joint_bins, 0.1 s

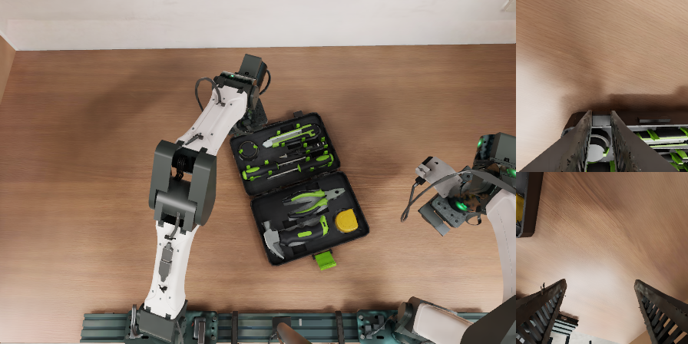R joints -19 79 56 -55 0 -61, 252 -342 119, 18 -6 -98, 63 -76 16, 94. L joints -18 138 116 -58 -3 -37, 486 96 39, 17 0 -98, 31 -95 5, 25. Camera 38 45 886, 35 2 -93, 0 -100 -2

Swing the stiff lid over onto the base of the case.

128 128 128 128 128 128 255 125 115 111 143 118 127 30
